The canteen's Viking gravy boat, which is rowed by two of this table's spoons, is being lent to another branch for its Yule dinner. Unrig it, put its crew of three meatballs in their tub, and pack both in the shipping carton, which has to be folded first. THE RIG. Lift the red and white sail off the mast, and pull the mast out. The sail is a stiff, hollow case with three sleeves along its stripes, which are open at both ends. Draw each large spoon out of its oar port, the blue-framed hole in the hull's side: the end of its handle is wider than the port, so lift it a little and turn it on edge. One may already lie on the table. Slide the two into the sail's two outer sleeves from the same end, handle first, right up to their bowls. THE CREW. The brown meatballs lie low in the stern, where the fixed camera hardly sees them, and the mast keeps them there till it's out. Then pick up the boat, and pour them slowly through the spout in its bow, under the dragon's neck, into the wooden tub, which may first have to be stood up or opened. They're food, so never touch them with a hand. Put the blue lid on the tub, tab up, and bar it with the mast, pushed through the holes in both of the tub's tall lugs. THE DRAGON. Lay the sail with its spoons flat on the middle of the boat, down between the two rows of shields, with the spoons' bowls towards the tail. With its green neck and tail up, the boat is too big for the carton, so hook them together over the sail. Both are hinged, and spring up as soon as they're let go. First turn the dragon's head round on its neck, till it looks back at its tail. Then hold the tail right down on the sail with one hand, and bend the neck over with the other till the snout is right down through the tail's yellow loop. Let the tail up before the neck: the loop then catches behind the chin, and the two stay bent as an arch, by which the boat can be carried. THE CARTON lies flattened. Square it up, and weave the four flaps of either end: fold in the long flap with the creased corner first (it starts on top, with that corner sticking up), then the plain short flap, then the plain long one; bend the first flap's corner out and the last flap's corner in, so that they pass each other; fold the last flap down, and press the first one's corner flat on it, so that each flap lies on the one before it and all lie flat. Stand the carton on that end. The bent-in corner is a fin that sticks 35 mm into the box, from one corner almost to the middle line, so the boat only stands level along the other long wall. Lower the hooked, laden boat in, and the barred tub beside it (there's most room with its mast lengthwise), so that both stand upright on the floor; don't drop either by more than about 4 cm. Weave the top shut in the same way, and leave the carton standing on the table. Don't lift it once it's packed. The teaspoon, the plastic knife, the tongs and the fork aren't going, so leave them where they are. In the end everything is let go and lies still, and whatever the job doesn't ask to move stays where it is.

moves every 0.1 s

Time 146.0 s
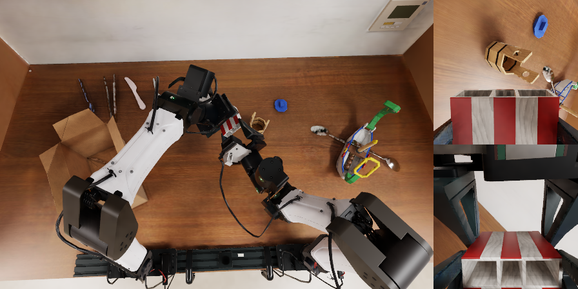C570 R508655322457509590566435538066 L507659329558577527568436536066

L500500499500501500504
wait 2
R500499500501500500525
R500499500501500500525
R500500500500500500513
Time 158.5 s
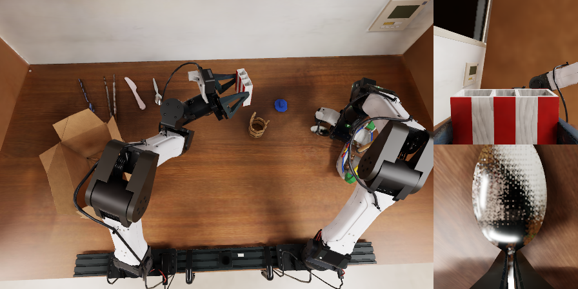C570 R605700331504600492555504583007 L516629340590471532527481406066

R500500500500500500495
R500500500500500500495
R500500500500500500495
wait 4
R500498501507500497495
R501496502514501494495
R500494500518500492495
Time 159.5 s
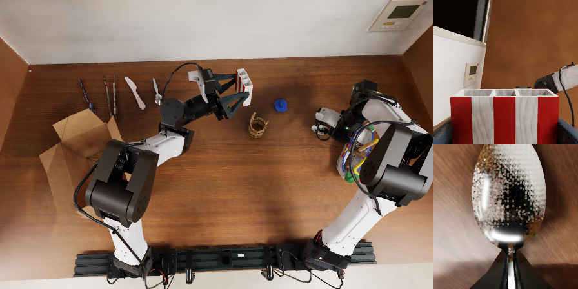C570 R606700332510599503556492583007 L516629340590471532527481406066

R499492499519500491495
R498491498519500490495
R497491498519500490495
R498491498518501489495
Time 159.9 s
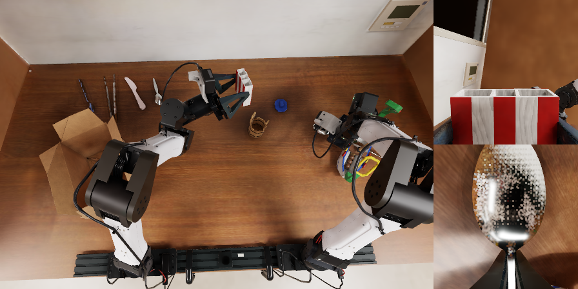C570 R607699333521594527554466577007 L516629340590471532527481406066

R497492497518501489495
R497492497518501489495
R497491497517501489495
R497491498517502489495
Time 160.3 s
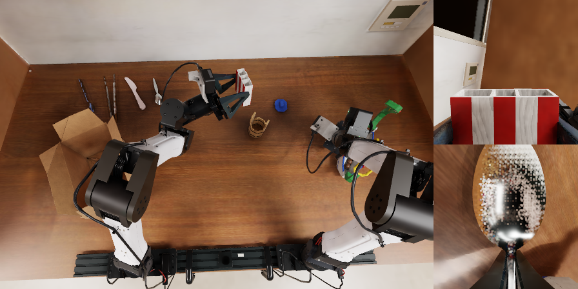C570 R607698333534582547548442566007 L516629340590471532527481406066

R496492498517502488495
R496491498518502488495
R496491498518501488495
R497492499518501488495
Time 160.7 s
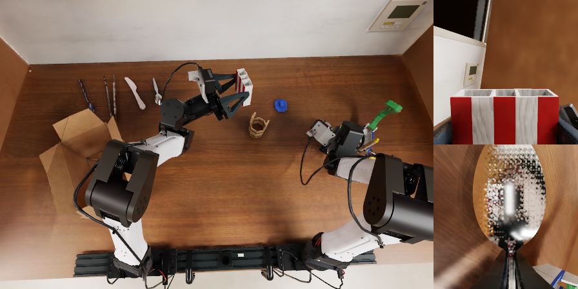C570 R608695334545562564540421547007 L516629340590471532527481406066

R497496498516501488495
R496502496514501488495
R496501498514501487495
R496502498507501491495
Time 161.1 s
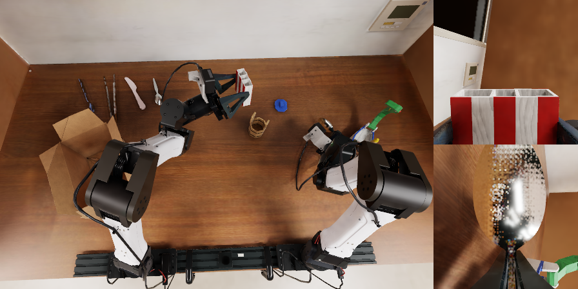C570 R608694333553540574529409529007 L516629340590471532527481406066

R496503498500501495495
R497496501
R497494502
R497495503
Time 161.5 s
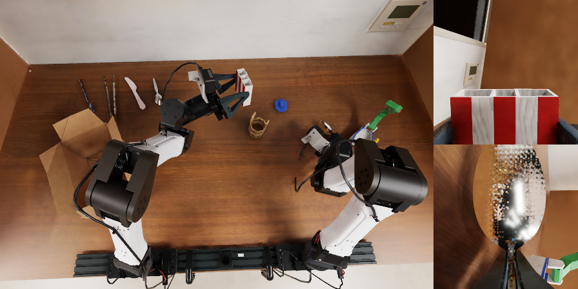C570 R608695333555540573527408529007 L516629340590471532527481406066

R496495503
R496495503
R496495503
R496495503
R496495503
R497495503
R497495503
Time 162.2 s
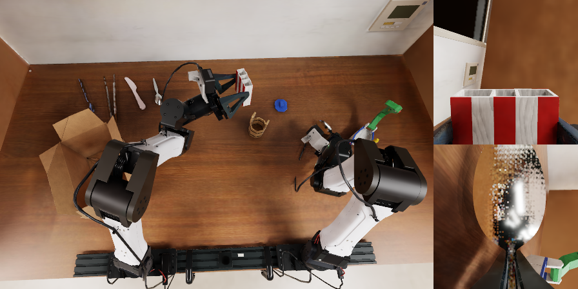C570 R607695333555540573527408529007 L516629340590471532527481406066

R497495503
R497496503
R497496503
R497496503
R497496502
R497496503
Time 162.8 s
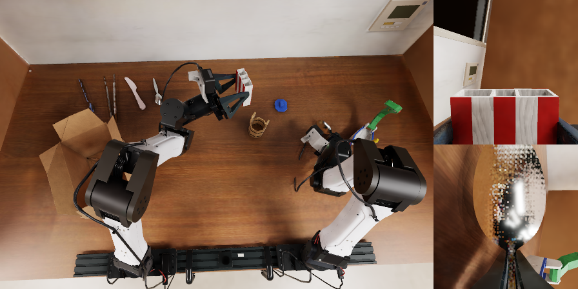C570 R607695333555539573526408529007 L516629340590471532527481406066

R498497502
R499497502
R499497502
R499497502
R499497502
R499497502
R499497502
R499497501
R500497501
R500497501
R500497501
R500497501
R500497501
R497497502501499500495
R495496503501498500495
R491496504501497500495
R488496505501496500495
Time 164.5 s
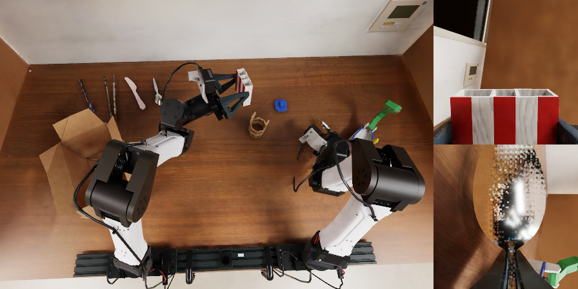C570 R605695334554539575525408530007 L516629340590471532527481406066

R485496506501495500495
R484496506501495501495
R483496506501495501495
R483496506501495501495
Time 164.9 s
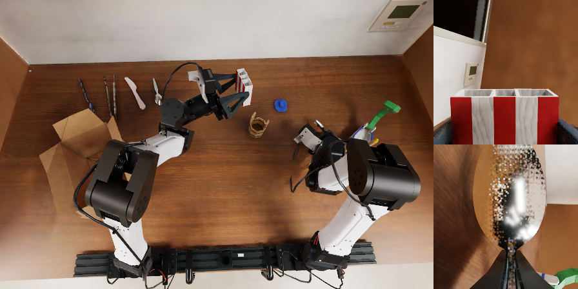C570 R600695335550539577524408531007 L516629340590471532527481406066

R482496506501495501495
R482496506501495501495
R481496506501494501495
R481496505501495501495
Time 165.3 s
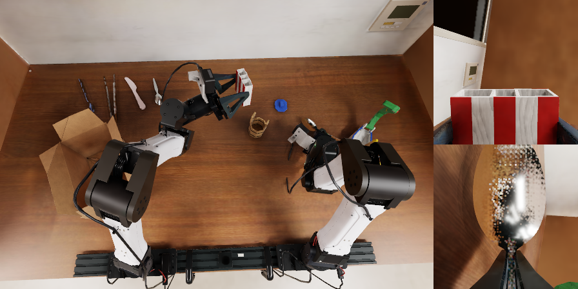C570 R594695337546539580522408533007 L516629340590471532527481406066

R484496504501495501495
R486496504501496501495
R489496503501497501495
R489496503501497501495
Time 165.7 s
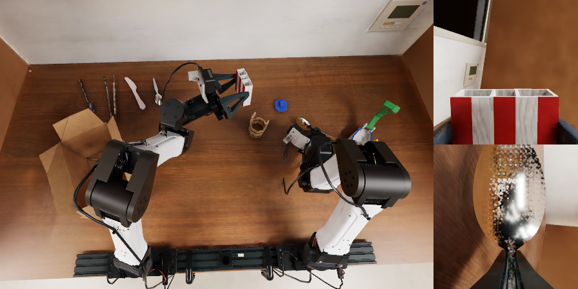C570 R589695338542539582520408533007 L516629340590471532527481406066

R491496503
R491496502501498501495
R492496502501498501495
R494496502
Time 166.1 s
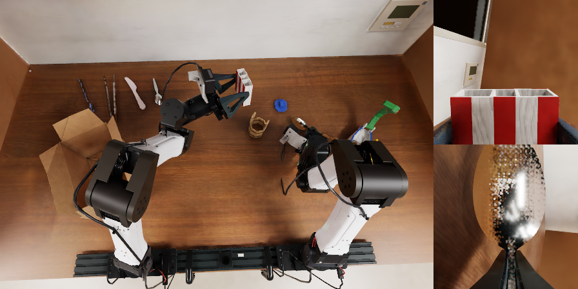C570 R586695339539539583519408534007 L516629340590471532527481406066

R497496502
R499496501
R500496501
R501496501
R501496501
R501496501
R501496501
R501496501
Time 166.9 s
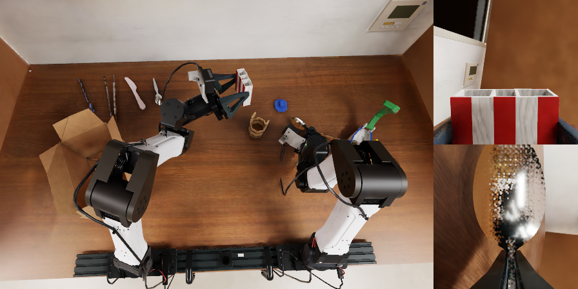C570 R585695339539539583519408534007 L516629340590471532527481406066

R501495501
R501496501
R501498501
hold
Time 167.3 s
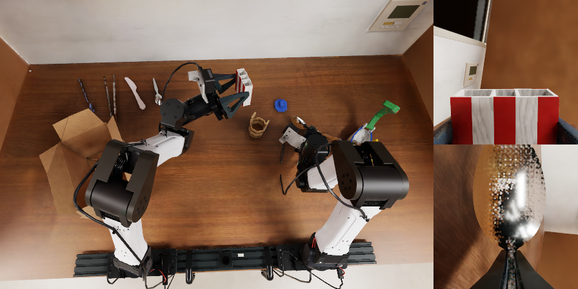C570 R585694339539539584520408534007 L516629340590471532527481406066

hold
R496477502504500507495
R492454504507501514495
R491438506513503520495
R490438507517504523495
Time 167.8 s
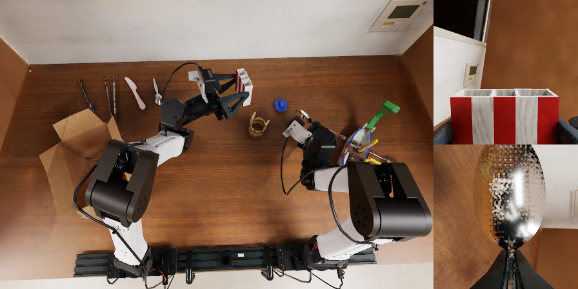C570 R585681339538539584531409528007 L516629340590471532527481406066

R491450506515505525495
R491454507515505526495
R492450509516506526495
R492448509517506526495
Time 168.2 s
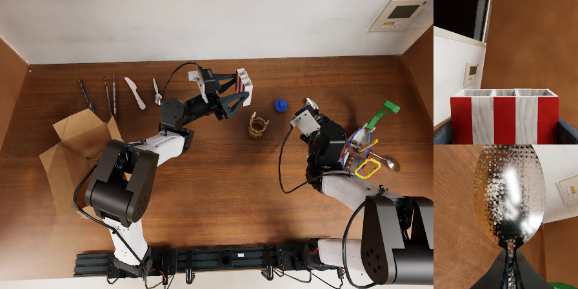C570 R583667338535537586553416515007 L516629340590471532527481406066

R493448509517506526495
R494448508517507526495
R494448508516507526495
R494447507516507526495
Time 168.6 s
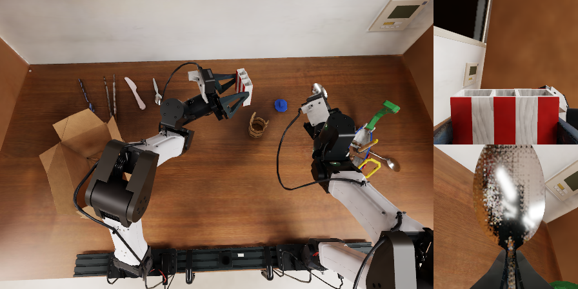C570 R581653339533534588572431500007 L516629340590471532527481406066

R496446506517508526495
R497445506517509526495
R497446505516509526495
R498446505516509526495
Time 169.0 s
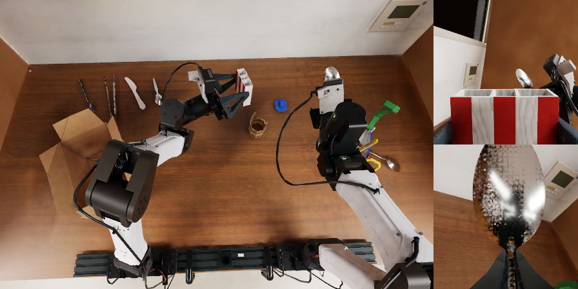C570 R580639339533531589586451485007 L516628340590471532527481406066

R498445504517509526495
R498445504517509525495
R494445504515506526495
R492445504515503526495
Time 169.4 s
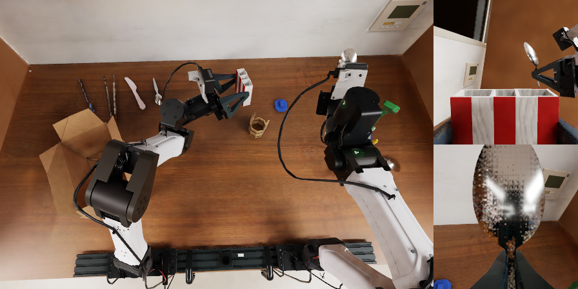C570 R579625340533527590593475474007 L516628340590471532527481406066

R485447506513495524495
R478452507511488522495
R470461509508480518495
R467468509506475515495
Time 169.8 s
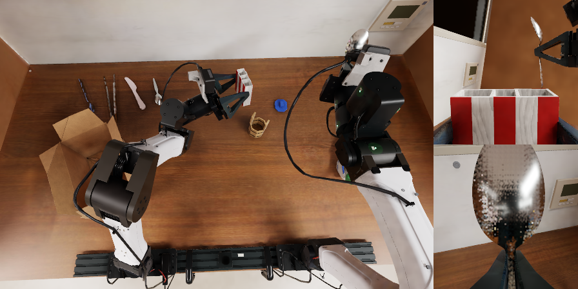C570 R573612341519525595598497481007 L516628340590471532527481406066

R466475509504472511495
R467478508504471508495
R466479508503470507495
R465482508502469506495
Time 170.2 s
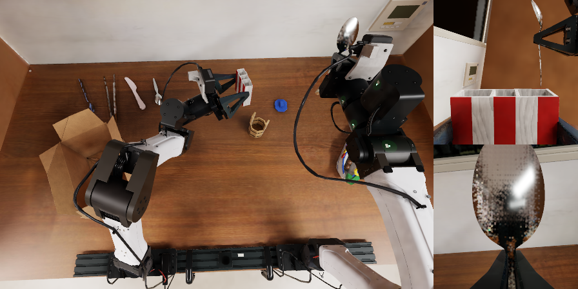C570 R564606343492522597600506507007 L516628340590471532527481406066

R464484509501468505495
R464489510500468504495
R464490509500468504495
R465489507501468504495
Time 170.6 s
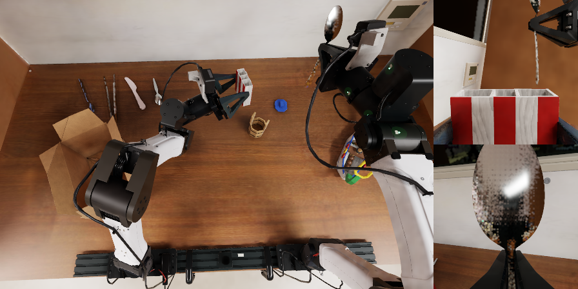C570 R554602345464520591593512534007 L516628340590471532527481406066

R466488506501468503495
R467488505502468503495
R468489504502468503495
R469490503502469503495
